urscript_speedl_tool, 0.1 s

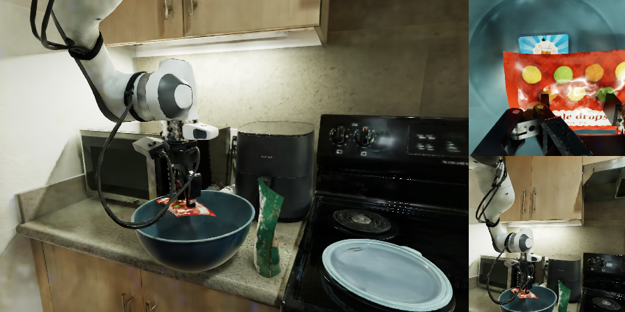R -122 273 641, 3 100 -2, -56 3 83, 57. Camera 406, 0 22 98, 100 0 0

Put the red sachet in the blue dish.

speedl(in_tool([-0.014, -0.046, 0.200, 0.00, 0.00, 0.00]), a=5)
rq_move(206)
